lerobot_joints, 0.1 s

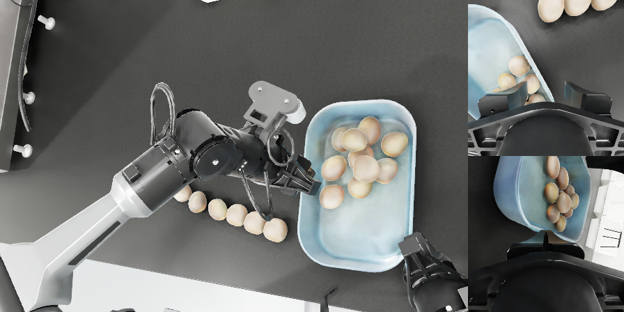R joints 63 72 -9 53 -31 66, 200 -113 81, 70 44 -56, 52 23 82, 0. L joints -39 107 -78 1 62 -13, 295 67 86, 9 -5 -99, 43 90 -1, 55. Camera 172 -218 693, 19 53 -83, 12 -85 -52
{"right_j1.pos": 62.6, "right_j2.pos": 72.5, "right_j3.pos": -8.9, "right_j4.pos": 52.7, "right_j5.pos": -30.6, "right_j6.pos": 65.6, "right_grip.pos": 0, "left_j1.pos": -38.6, "left_j2.pos": 107.0, "left_j3.pos": -78.2, "left_j4.pos": 0.5, "left_j5.pos": 61.5, "left_j6.pos": -13.0, "left_grip.pos": 64}

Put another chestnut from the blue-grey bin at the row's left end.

{"right_j1.pos": 63.5, "right_j2.pos": 73.8, "right_j3.pos": -9.8, "right_j4.pos": 52.2, "right_j5.pos": -33.7, "right_j6.pos": 65.0, "right_grip.pos": 0, "left_j1.pos": -42.6, "left_j2.pos": 110.9, "left_j3.pos": -86.0, "left_j4.pos": -1.0, "left_j5.pos": 63.2, "left_j6.pos": -28.6, "left_grip.pos": 64}
